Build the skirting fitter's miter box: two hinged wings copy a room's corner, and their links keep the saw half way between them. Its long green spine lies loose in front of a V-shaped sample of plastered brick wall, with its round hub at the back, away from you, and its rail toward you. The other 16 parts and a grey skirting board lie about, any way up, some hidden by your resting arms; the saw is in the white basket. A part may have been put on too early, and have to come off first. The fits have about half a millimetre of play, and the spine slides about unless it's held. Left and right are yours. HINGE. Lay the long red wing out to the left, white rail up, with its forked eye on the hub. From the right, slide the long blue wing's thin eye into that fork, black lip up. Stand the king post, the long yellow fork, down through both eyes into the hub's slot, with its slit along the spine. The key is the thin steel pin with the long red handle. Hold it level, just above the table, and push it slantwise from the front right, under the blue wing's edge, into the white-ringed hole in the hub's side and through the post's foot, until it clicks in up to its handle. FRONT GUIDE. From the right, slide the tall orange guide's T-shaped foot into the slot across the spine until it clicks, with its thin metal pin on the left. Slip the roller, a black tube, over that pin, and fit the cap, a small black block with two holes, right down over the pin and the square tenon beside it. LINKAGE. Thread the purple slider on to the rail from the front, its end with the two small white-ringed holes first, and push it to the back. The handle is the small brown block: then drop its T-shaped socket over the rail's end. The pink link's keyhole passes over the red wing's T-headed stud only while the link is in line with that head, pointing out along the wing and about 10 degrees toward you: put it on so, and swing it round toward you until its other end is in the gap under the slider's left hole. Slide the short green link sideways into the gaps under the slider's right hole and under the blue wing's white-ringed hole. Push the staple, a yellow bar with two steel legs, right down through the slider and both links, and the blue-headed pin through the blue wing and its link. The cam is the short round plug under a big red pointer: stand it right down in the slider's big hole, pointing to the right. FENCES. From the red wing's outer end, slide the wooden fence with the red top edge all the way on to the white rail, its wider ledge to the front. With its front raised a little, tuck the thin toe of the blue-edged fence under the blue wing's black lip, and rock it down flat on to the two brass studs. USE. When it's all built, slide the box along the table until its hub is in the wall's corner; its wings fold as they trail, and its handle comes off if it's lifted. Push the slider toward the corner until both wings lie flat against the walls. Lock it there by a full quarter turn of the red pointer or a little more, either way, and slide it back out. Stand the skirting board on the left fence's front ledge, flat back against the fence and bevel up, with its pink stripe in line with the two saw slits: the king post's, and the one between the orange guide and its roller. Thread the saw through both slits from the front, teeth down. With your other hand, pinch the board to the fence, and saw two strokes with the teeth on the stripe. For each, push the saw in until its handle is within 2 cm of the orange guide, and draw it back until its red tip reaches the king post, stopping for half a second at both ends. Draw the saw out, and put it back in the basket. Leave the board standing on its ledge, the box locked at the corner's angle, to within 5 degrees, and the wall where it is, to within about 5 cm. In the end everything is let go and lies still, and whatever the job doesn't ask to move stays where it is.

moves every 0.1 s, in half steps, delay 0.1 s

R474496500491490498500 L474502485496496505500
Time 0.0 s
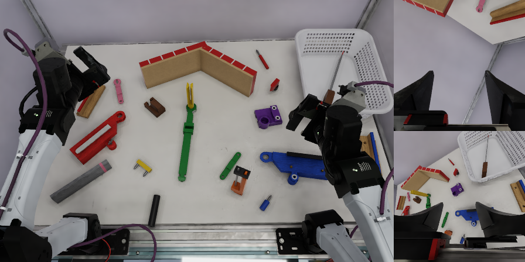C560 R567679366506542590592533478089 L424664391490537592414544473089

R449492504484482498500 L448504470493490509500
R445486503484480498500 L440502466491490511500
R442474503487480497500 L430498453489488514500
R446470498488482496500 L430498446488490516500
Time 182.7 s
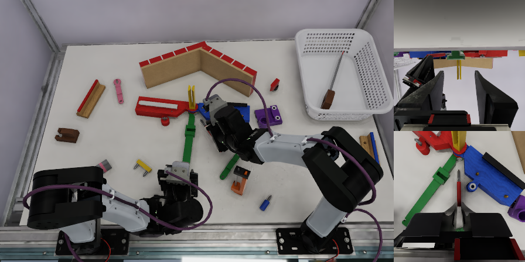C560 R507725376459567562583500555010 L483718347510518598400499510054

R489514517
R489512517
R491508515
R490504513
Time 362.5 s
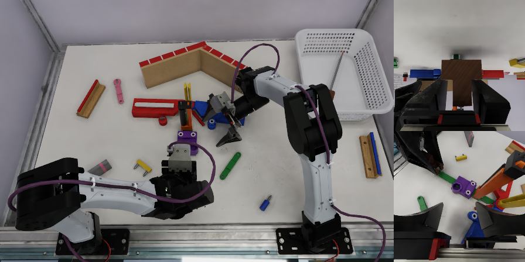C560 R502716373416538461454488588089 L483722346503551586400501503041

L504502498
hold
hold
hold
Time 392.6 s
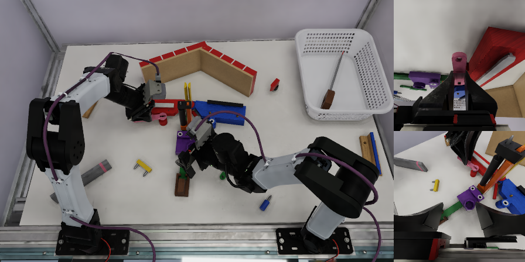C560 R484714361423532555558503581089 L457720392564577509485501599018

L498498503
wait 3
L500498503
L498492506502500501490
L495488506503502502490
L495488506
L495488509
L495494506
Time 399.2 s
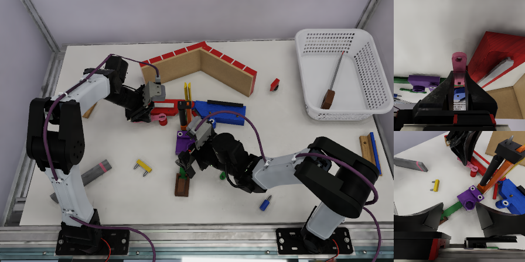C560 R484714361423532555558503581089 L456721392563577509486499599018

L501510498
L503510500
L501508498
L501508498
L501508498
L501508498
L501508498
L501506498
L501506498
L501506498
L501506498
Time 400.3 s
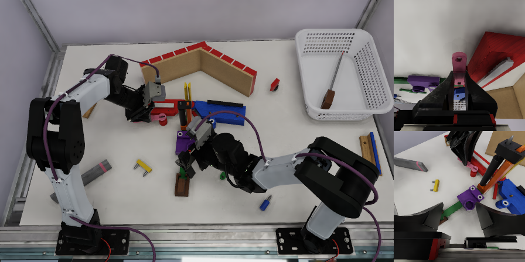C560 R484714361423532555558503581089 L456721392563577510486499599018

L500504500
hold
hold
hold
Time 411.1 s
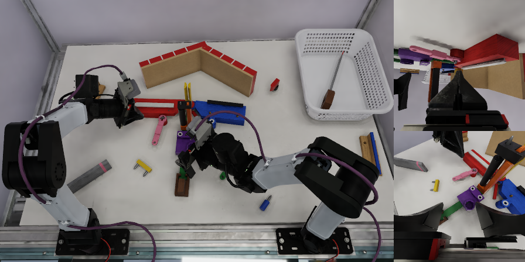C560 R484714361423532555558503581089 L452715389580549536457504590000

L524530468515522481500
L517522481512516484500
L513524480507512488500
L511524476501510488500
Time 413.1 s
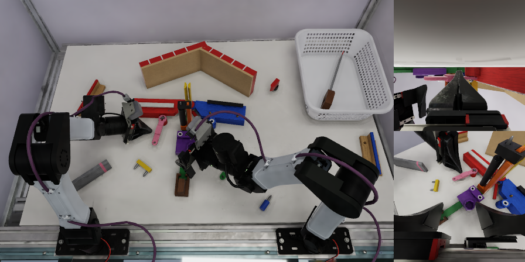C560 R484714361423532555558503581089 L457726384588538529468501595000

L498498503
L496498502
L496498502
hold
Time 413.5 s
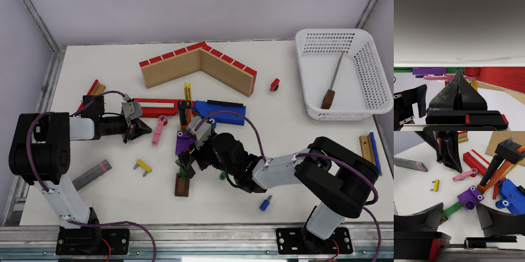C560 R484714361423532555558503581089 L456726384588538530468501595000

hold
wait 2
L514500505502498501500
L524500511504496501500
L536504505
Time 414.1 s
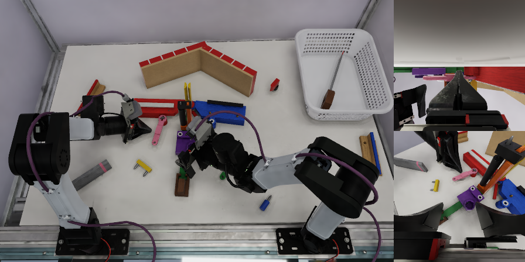C560 R484714361423532555558503581089 L456726384588537530467501594000

L540506501502496501500
L540504501
L535500507500494503500
L536500503500496503500
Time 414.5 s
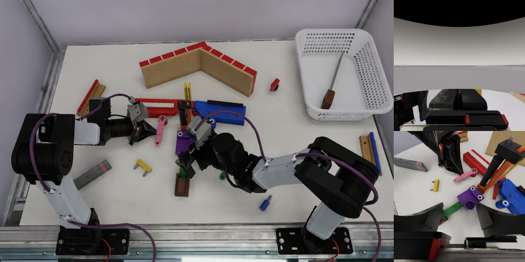C560 R484714361423532555558503581089 L461727383588537530467501594000

L540502491499498502500
L533504487
L522502492
L513498500
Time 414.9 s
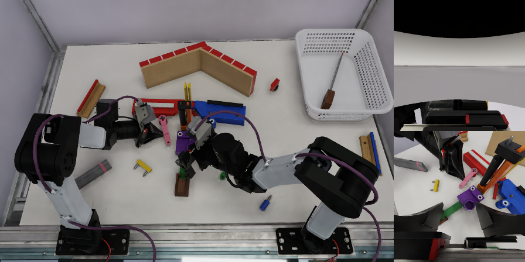C560 R484714361423532555558503581089 L466727381588537529468501595000

L510496500
L510492500
L511492499
L510490503
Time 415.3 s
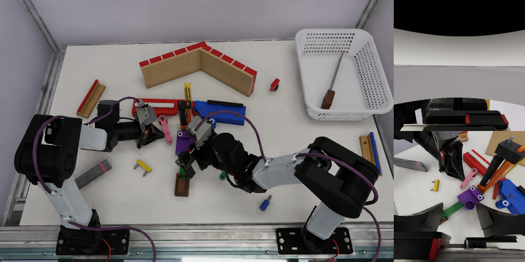C560 R484714361423532555558503581089 L467727380588537529468502595000

L510490503499498504500
L511490506
L511488506
L509486507
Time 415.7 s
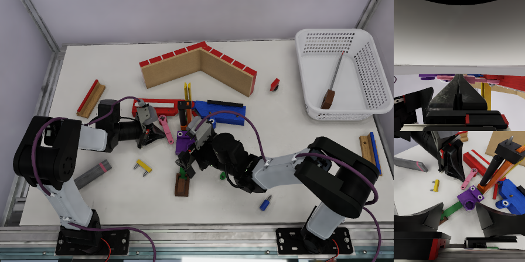C560 R484714361423532555558503581089 L468726379588537529468502595000

L510486510
L511484511
L512484514
L512482517503498502500
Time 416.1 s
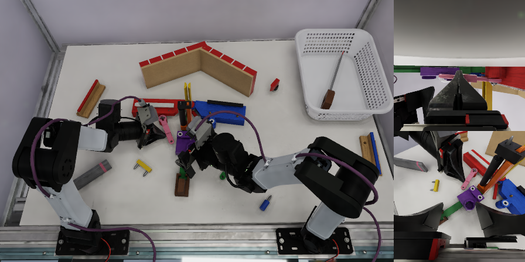C560 R484714361423532555558503581089 L468725379588538529468502595000

L513478520504498501500
L513480523506496502500
L514482524507496501500
L514486524507498501500
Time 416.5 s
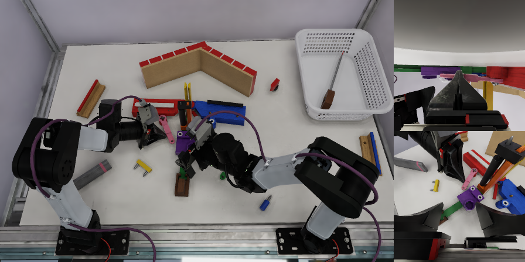C560 R484714361423532555558503581089 L469725378588538529468503595000

L514488524507498501500
L513492523506498502500
L514496521
L513496523
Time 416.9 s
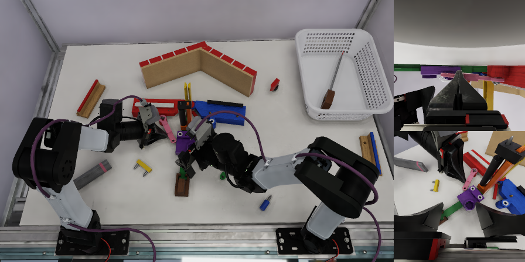C560 R484714361423532555558503581089 L470725379588538529468503595000

L511496521
L510496523
L510496523
L510496523
L510496523
L508496522
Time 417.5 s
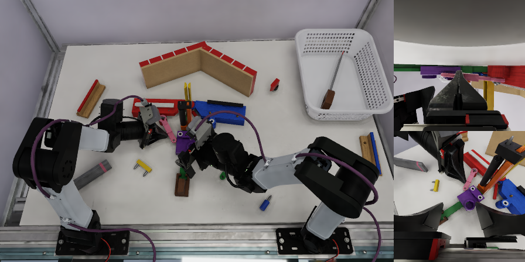C560 R484714361423532555558503581089 L470725379588538529468503595000

L508494519
L505494514
L503494510
L501494508
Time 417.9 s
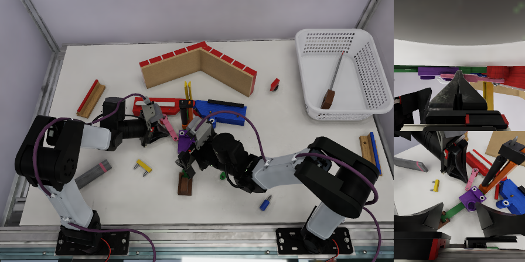C560 R484714361423532555558503581089 L471725380587539530467502594000

L501494506
L502494504
L500494503
L500496500
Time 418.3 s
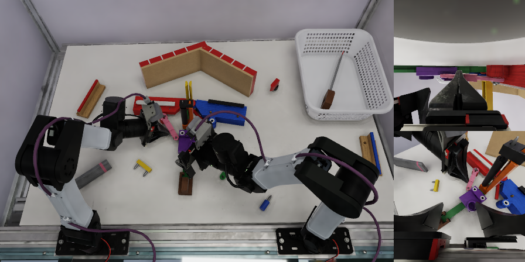C560 R484714361423532555558503581089 L471725381587539530467501594000

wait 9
L482500501501498498500
L464502505503496500500
L480510500498500499500
L496524495492502501500
L509528485487504500500
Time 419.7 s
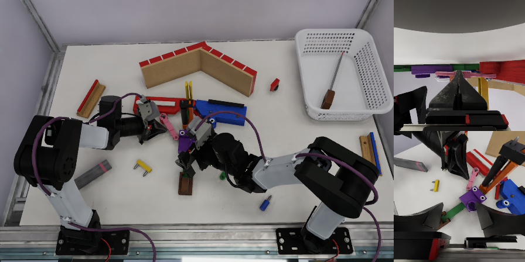C560 R484714361423532555558503581089 L469724383587537533466498594000

L511520486489504501500
L508510483489502501500
L509504485489502501500
L509502485489502501500
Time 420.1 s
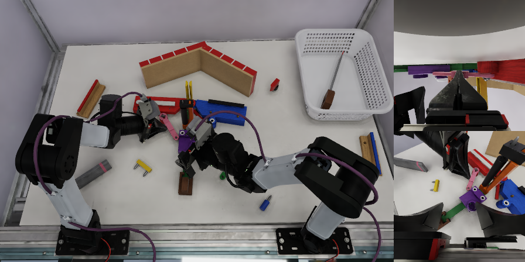C560 R484714361423532555558503581089 L469724385587536533466497594000

L511500486489502501500
L511500486489502501500
L511498486492502501500
L511494489493500499500
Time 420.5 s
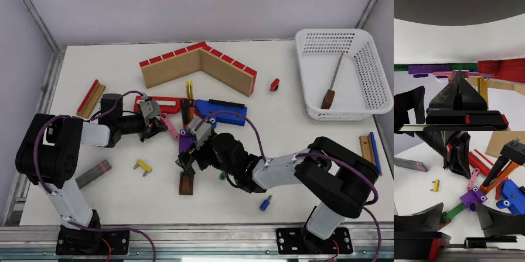C560 R484714361423532555558503581089 L470724385587537532466498594000

L511496489494500501500
L513498490
L515500491
L513504493494502501500
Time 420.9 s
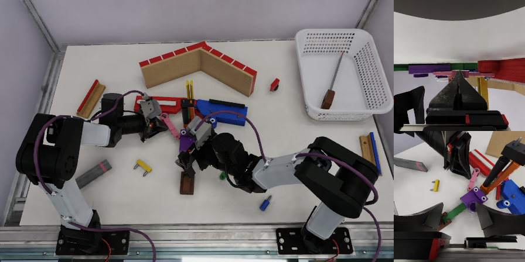C560 R484714361423532555558503581089 L470724385587537532466498594000

L513506490493502499500
L513510490493502499500
L511510489492502501500
L511510489492500501500
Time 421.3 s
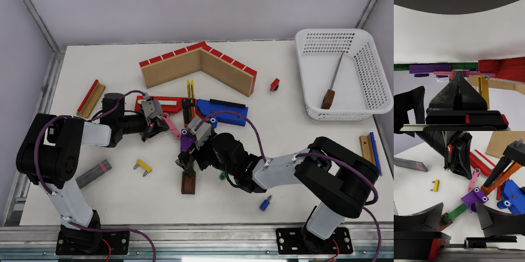C560 R484714361423532555558503581089 L471723385587537532467497594000

L509510489492500501500
L509512489492500501500
L507512488492500501500
L507512488490500500500
L506510489492500501500
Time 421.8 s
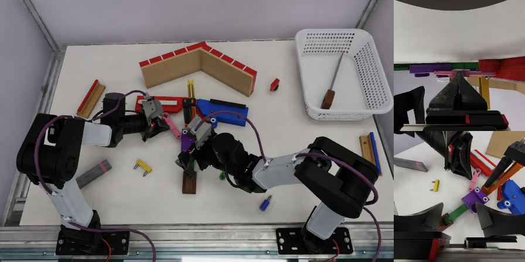C560 R484714361423532555558503581089 L472723385587537532467497594000

L505510491493500499500
L502510491494500501500
L501510493
L499510494
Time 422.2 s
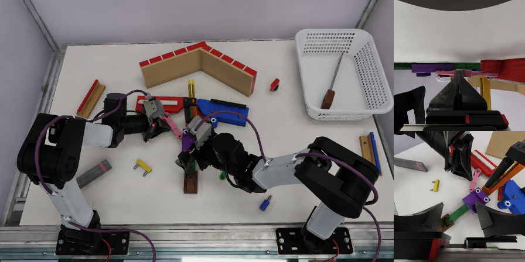C560 R484714361423532555558503581089 L472723384587537531467499594000

L498510493
L499508494
L498508496
L498508496
L498506496
L498504496
L497502498
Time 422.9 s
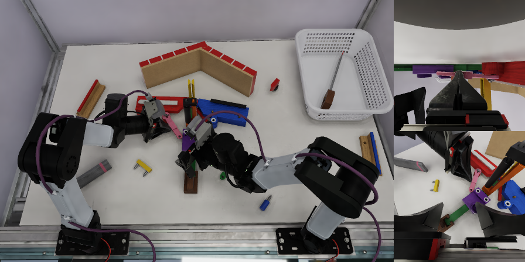C560 R484714361423532555558503581089 L473724384587538531467500594000

L497502498
L497502498
L497502498
L497502498
L497502498
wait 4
L485502496
L472506494501496498500
L486514492497498500500
L501518496496500499500
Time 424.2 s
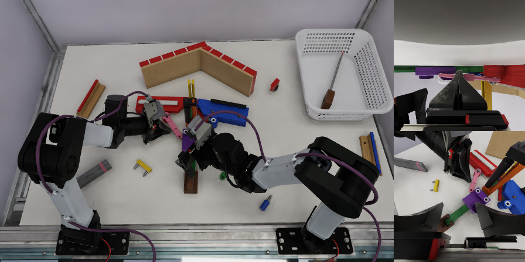C560 R484714361423532555558503581089 L472725383587538530467501594000

L515494509503502500500
L517482513504502498500
L515476517507502498500
L511474521507500498500
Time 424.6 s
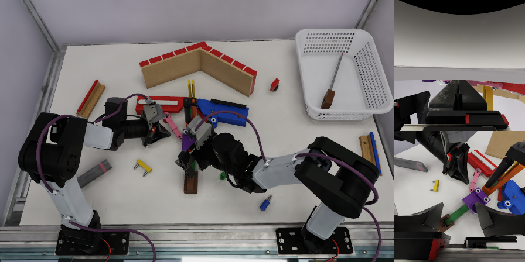C560 R483714361423532555558503581089 L472727381587539529467503594000

L507472523506498499500
L508472522506498499500
L510470523507498498500
L509468525508498499500
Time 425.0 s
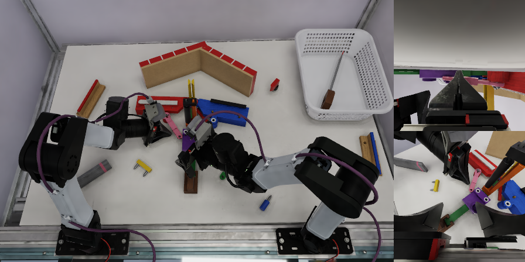C560 R483714361423532555558503581089 L473727381587539528468503595000

L509468527510496497500
L508470529510496497500
L509476527508496499500
L509480527508496499500
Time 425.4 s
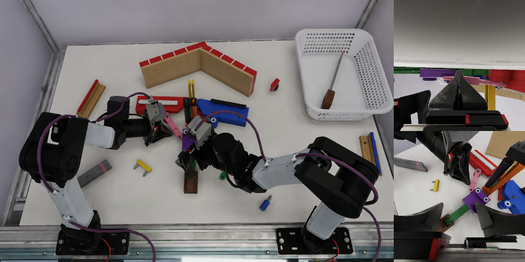C560 R483714361423532555558503581089 L474726381588539528468504595000

L509482527508496499500
L508484529508496499500
L507482531508496499500
L505482529508496499500
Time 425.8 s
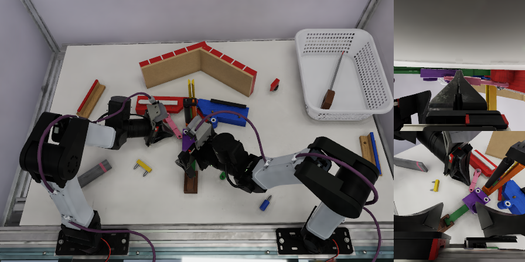C560 R483714361423532555558503581089 L474726381588540527469504595000

L505484529508496499500
L505484526508496499500
L505486526507496498500
L503486525507496498500
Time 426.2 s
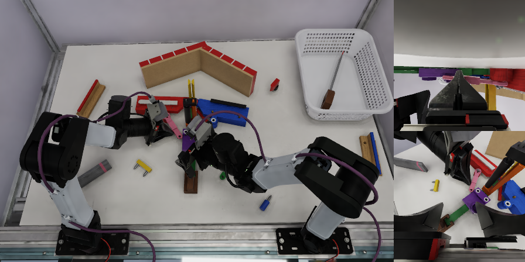C560 R483714361423532555558503581089 L474726381588539528468504595000

L504486524508498499500
L504484521510498500500
L502486517508500499500
L503488510507500498500
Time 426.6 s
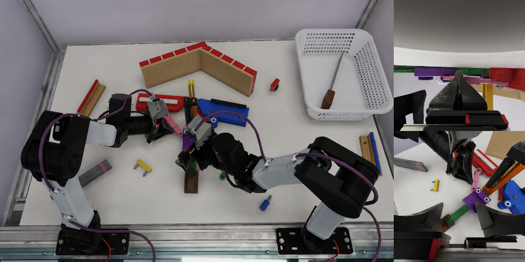C560 R483714361423532555558503581089 L475726383587539529467504594000

hold
L497510488
L497514485493500502500
L495514484492500501500
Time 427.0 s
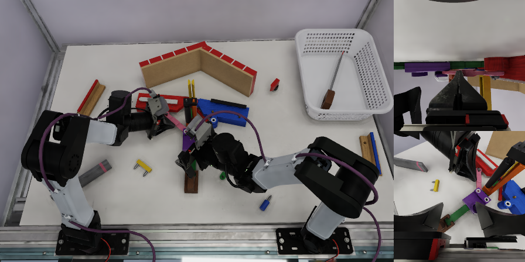C560 R483714361423532555558503581089 L476723387588536532467498594000

L497514485493500502500
L495514484493500502500
L498512483493502502500
L497510488
L499504494
hold
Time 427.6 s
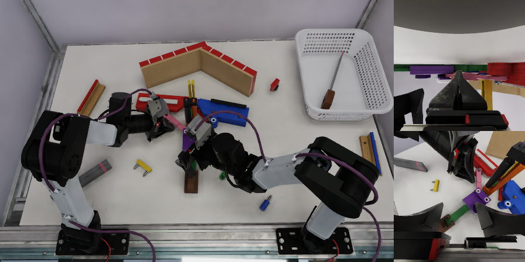C560 R483714361423532555558503581089 L475725385587538530467501594000

hold
hold
hold
L500496503
